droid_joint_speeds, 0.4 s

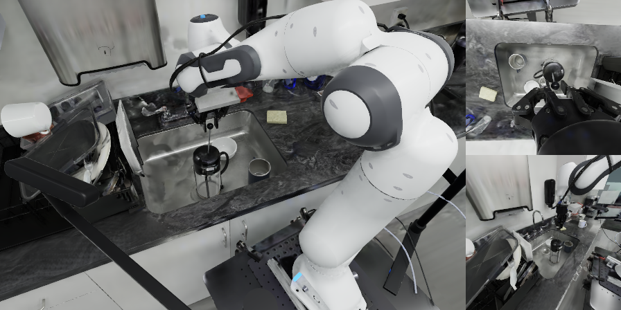R joints 13 -7 -2 -129 2 122 14, 487 100 211, 0 -1 -100, 12 99 -1, 35. Camera -167 375 863, 58 -32 -75, -48 -88 0

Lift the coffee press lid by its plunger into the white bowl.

[0.00, -0.03, 0.00, 0.05, 0.00, -0.07, 0.01, 1.00]
